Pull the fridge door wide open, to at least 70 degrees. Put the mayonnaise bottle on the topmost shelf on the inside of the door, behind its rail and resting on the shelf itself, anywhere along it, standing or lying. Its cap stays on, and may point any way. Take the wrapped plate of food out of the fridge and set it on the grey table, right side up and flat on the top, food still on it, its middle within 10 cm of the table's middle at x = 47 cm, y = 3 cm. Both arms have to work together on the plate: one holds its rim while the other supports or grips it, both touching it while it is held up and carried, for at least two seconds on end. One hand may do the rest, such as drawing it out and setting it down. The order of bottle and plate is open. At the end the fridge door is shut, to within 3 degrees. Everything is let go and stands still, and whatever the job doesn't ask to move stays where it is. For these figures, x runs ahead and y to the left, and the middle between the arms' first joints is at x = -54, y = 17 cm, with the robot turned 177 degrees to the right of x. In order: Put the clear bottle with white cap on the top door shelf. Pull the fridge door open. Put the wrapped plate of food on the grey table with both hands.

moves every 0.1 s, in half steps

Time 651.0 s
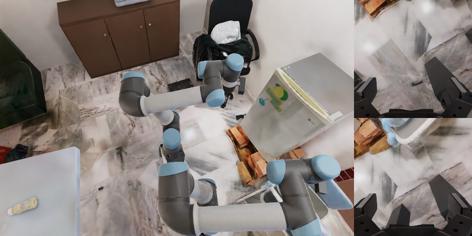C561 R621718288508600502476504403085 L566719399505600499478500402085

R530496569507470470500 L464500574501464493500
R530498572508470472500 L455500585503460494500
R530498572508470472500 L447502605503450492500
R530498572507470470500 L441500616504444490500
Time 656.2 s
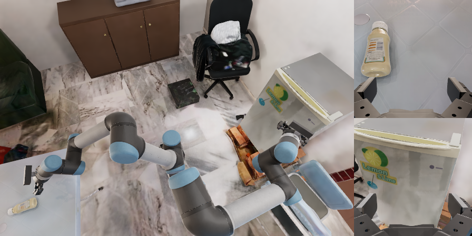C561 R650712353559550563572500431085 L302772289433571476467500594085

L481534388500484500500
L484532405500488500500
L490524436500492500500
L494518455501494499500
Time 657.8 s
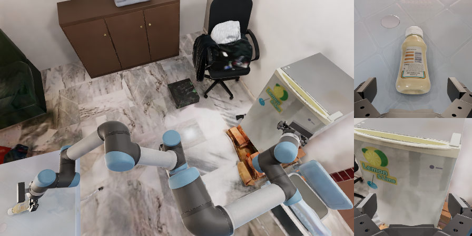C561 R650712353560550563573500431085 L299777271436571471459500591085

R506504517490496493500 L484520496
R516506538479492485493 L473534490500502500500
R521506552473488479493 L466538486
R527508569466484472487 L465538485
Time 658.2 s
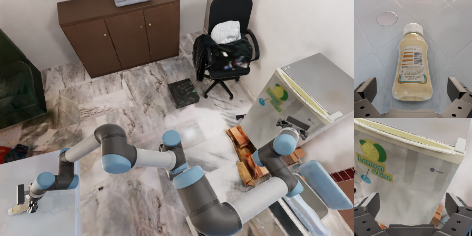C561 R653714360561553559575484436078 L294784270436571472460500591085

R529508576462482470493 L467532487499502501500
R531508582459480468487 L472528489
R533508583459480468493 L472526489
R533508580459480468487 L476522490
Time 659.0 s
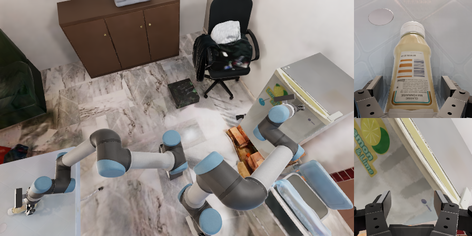C561 R664719390569555547569431478052 L288791267435571472460500592062

R531510582459482468493 L499498499500500500460
R531510582459482468487 L499498499500500500460
R533508583459480468493 L497498500499500501460
R530506575463482472489 L500498500499500501460
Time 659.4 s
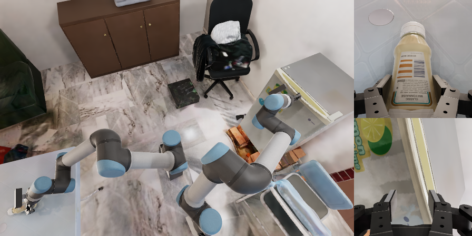C561 R670721405575552541555417506039 L287791267435571472460500592049

R527506566466484475495 L500498500500500500460
R519504547476488482493
R513502532483492486500
R507498516494496494500
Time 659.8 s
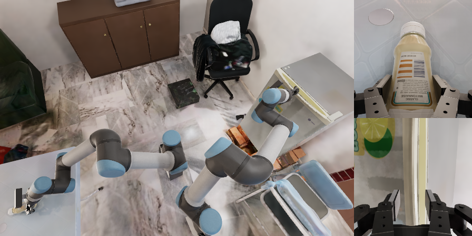C561 R673723413577550539545413522031 L287792267435571472460500592049

R504496507
R501494501
R503494500
R503494500
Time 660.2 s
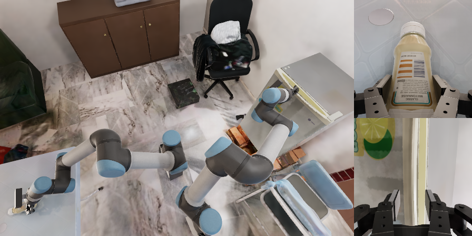C561 R673723413577550539545413522031 L287792267435571472460500592049

R503494500
R501496499
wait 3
L501486501
L504474501
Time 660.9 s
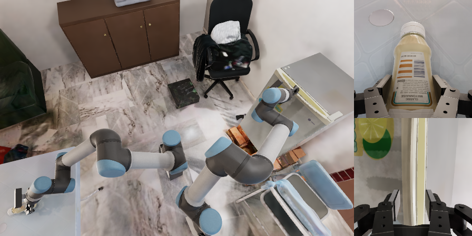C561 R673723413577550539545413522031 L288790267435571472460500592049

R510504504 L510452504
R518510510 L511440506
R533520518 L516432518
R541528521 L517432528503502503490
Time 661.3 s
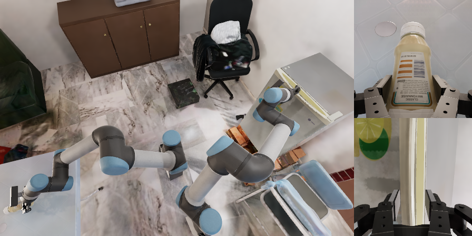C561 R677724415578549539544413522031 L290780268435571472460500592049

R545532522 L523436551506504503490
R543532522 L524442564508506503490
R537526520 L529448579511506503490
R531524517 L529450582514506503490
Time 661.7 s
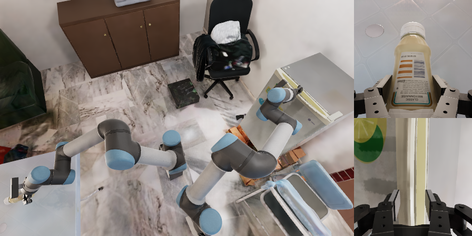C561 R684729419578549539544413522031 L295769280433571478463494593049

R524520513 L529452585514504503490
R521520513 L527452586511504503490
R518516510 L527454586511506503490
R516516507 L529452585513506504490
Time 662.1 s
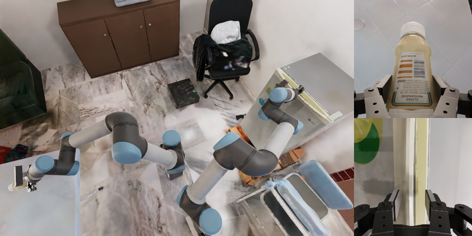C561 R688731421578549539544413522031 L300760295431571486466486593049

R510512504500500500490 L527456580513506504490
R506510503500500500490 L526458576511504503490
R501506501500500500480 L517470556508504503490
R500506500499500501488 L513478541507502501490
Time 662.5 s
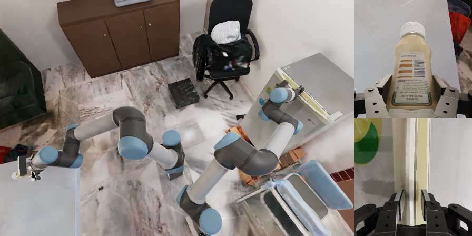C561 R689732421578549539544413522018 L305754307430571492469479593049

R500506500499500501478 L506492520
R497504497500500500486 L501496510
R503506500500500500486
R500500500500500500486 L500500500
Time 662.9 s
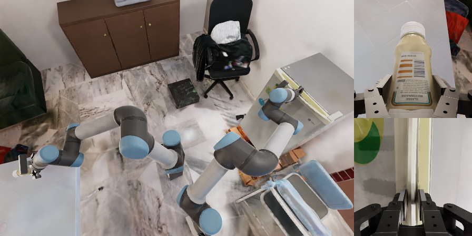C561 R688732421578549539544413522014 L305753309430571493469478593049

R500500500
hold
hold
hold
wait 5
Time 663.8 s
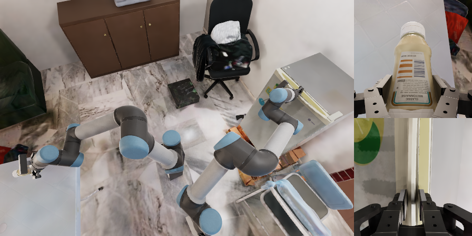C561 R688732421577549539544413522014 L305752309430571494469478593049

R499500499500500500514
R497500497
hold
R497498500500500500494
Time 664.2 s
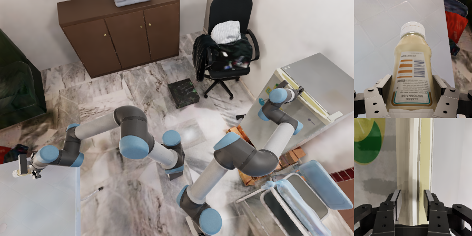C561 R688732421577550539544413522028 L305752309430571494469478593049

R499498501500500500483
R499498501500500500483
hold
hold
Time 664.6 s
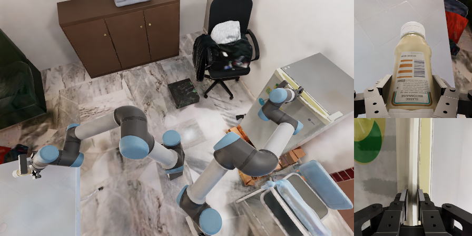C561 R688732421578550539545413522011 L305752309430571494469478593049

R499498501500500500489
R499498501500500500489
R499498501500500500489
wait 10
R496498499501496499490 L503498511
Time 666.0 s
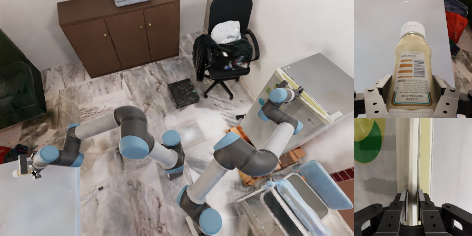C561 R688732420578550539545413522011 L305753309430571494469478593049

R493498496 L507498524503502500490
R486498492500490500490 L516494549504502499490
R482498487500488500490 L521490566507504499490
R474498480501482501490 L532484596510506499490
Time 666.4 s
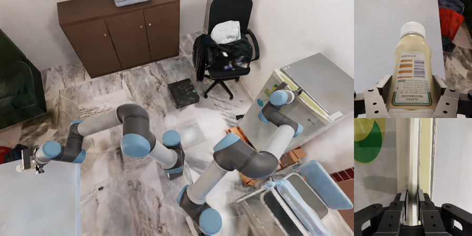C561 R686732419575550543543413525011 L308752317430572497471475592049

R470498476503480500490 L537484613511508497490
R462496465501474501490 L549480644516508496490
R457496458500470500490 L553478662517510494490
R455496446500464500490 L560474684521510496490
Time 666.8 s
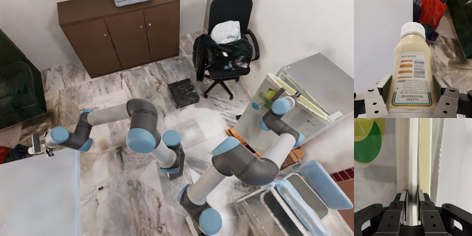C561 R679732412567550555539413531011 L316749343433573508475467591049

R456496442501462499490 L563474692521512496490
R457496438503462500490 L567474699521512496490
R462496437503464500490 L567474699520512494490
R467496437501464501490 L569474698520512494490
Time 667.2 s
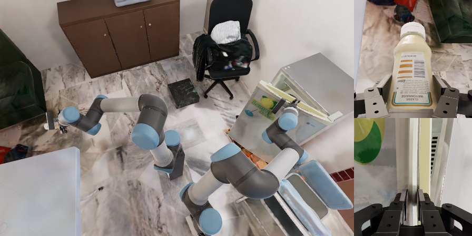C561 R672732401552549570531413538011 L327745379436574522480456588049

R470496434500464500490 L570474696520512494490
R474496432500464500490 L581476691521512493490
R478496431501464499490 L591478686521512490490
R483496435503466500490 L608480678521512487490
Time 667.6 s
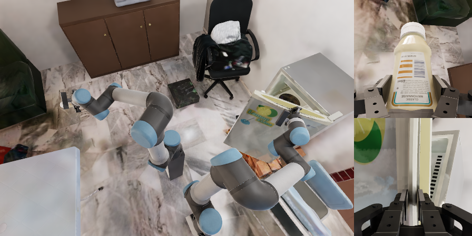C561 R667731390535549580522413544011 L342741414442573537484446583049

R487496436503468500490 L620480672520512486490
R491496443500474500490 L635482659520512483490
R494496449500476500490 L645482649518512482490
R496496456501480499490 L658484636518512479490
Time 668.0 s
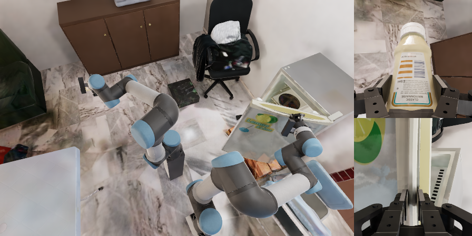C561 R666731380520549585515413547011 L366738443454574549484438577049

R498496459503482500490 L665486629517514477490
R500494463501484499490 L667486624515514476490
R500494466500484500490 L669488622515512476490
R501494467501486499490 L674488617514512474490
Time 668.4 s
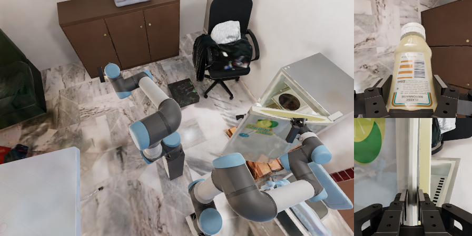C561 R665731374511549586509413548011 L396735466469574560480433572049

R501494470503488500490 L680488608514512474490
R503494472503488500490 L686488594510514473490
R503494475500488500490 L691488583508516472490
R503494475501488499490 L698490567504518470490
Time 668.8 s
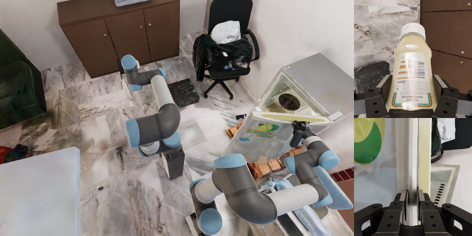C561 R666731370504549587506413549011 L429733484488574567474433570049

R504494476501490499490 L701490556503518472490
R504494476503490500490 L705492540498518470490
R504494479501490501490 L708492529496518470490
R504494479503490500490 L709494519494518469490
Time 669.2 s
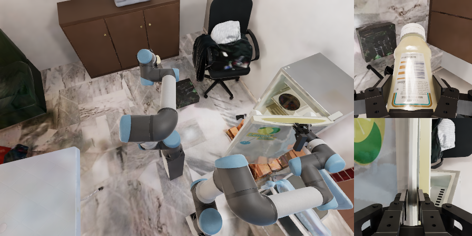C561 R666731366498549587503413549011 L466731492510575566470439573049

R504494479501492499490 L709492516496520470490
R504494479501492499490 L708492506493520470490
R506494480500492500490 L709492496491522472490
R506494480503492500490 L708492478487524473490
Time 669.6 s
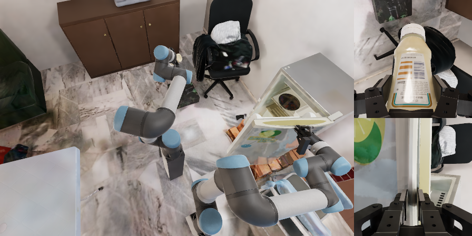C561 R667731363493549587500413549011 L504730493532574559470448580049

R504494482503492500490 L706490465487526476490
R506494480503492500490 L701490443482528479490
R506494483501492501490 L699492430480530480490
R506494483503492500490 L691492413477532483490
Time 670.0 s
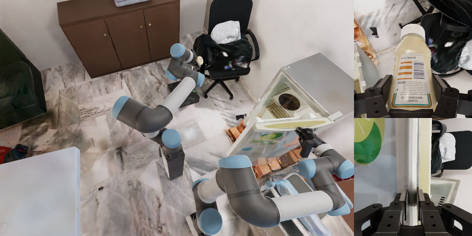C561 R668731360489549587497413549011 L541729483551574543479462590049

R506494483503492500490 L686492403479532485490
R507494482503492500490 L679492393477532486490
R506494483501492501490 L678494392476532487490
R506494483501492501490 L666494389479532490490
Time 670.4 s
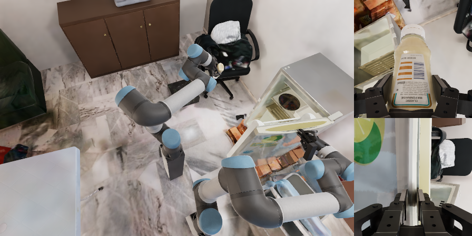C561 R669731357484548586495413548011 L574728464564574521496477597049

R507494482503492500490 L658494386480532492490
R507494482503492500490 L644496381483534494490
R507494482503492500490 L637496379483534494490
R508494483501492501490 L623498379486534497490
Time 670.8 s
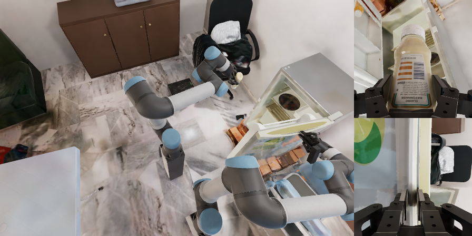C561 R670731354479548585492412547011 L600727443569573498516487598049

R508494480501492501490 L617498379489534497490
R510494479500490500490 L604498378492534500490
R511494477501490499490 L598500378493532501490
R510496479501490499490 L589500379493532501490
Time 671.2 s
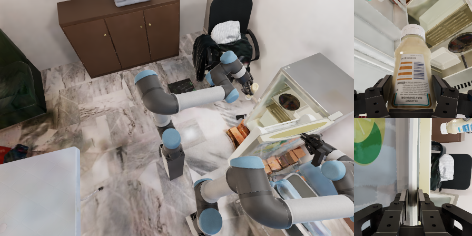C561 R671731351473548584489412547011 L619727421566572480536493593049

R513494479503492500490 L586502379494532503490
R513494479501490501490 L583500377494534503490
R513496476501490501490 L583500377494534503490
R514496474500490500490 L584500378494534503490
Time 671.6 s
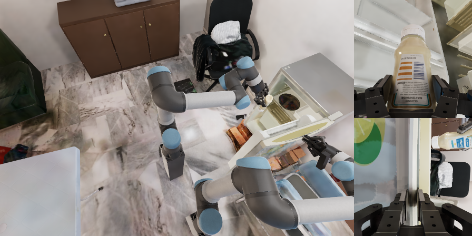C561 R673731348467547582486412545011 L634727399559572464555497584049

R517494474501490499490 L583502379493532504490
R517496474500488500490 L579502384494530503490
R517496474503488500490 L573502389494530503490
R517496477500490500490 L560500408496526501490
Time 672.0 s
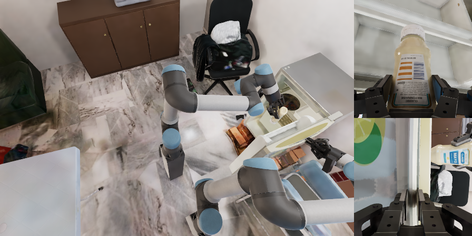C561 R675731344460547579483412544011 L648728379550572451570501572049

R514496480501494499490 L551500423496520501490
R511496483500496500490 L534500446497514500490
R510498487503496500490 L524502459499510501490
R507498490 L510500479
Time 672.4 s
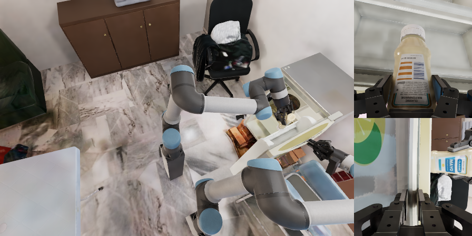C561 R677731342457547577481412543011 L654728370545571446575502566049

R506498491 L504500487
R504498493 L500500494
R504498493 L500500494
R504498496
R504498496
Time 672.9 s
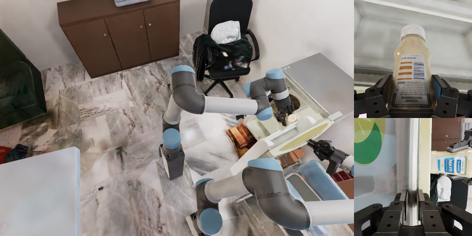C561 R677731342457547577481412543011 L655728370544571446576503565049

R503498494
R504498496
R503498497
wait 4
L504506490
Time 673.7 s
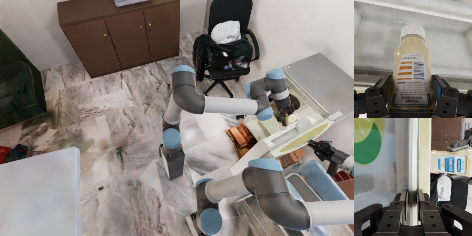C561 R677731341457547577481412543011 L655728369544571446576503565049

L511512480
L520526463
L525536455
L521552459
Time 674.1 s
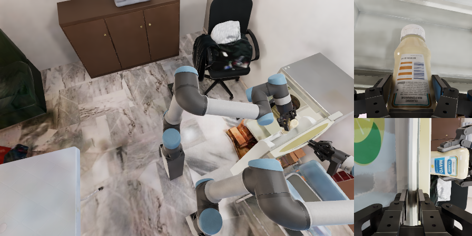C561 R677731341457547577481412543011 L658732363544571445576502565049

L515560470
L507568487
L503570494
L500564500
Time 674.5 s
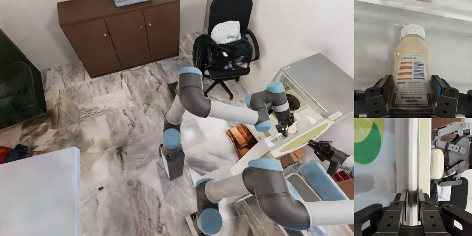C561 R677731341457547577481412543011 L660743360544571445576502565049

L499556501
L499540501
L499532501
L500522500
